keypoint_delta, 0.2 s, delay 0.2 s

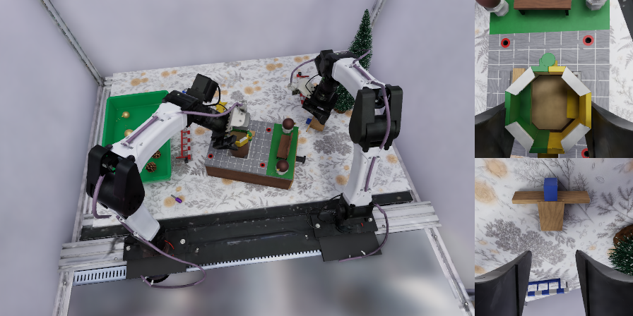R 305 807 588, -5 100 3, 47 0 88, 52. L -13 707 437, 79 61 -5, -19 15 -97, 67. Camera 881, -2 89 46, 100 2 0

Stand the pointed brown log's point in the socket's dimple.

R500500500503500504498500496 L503535509510493541496502463
